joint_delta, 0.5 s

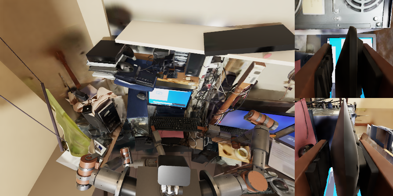R joints 5 49 -81 -99 -105 79 88, 412 -322 178, 22 98 0, 0 0 100, 22. L joints 48 109 152 86 65 -107 28, 403 72 178, 94 34 0, 1 -1 100, 23. Camera -86 77 1183, 63 4 -77, 5 -100 -2

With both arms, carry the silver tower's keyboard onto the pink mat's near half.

R448508519532499511487494 L533499496466518529457494
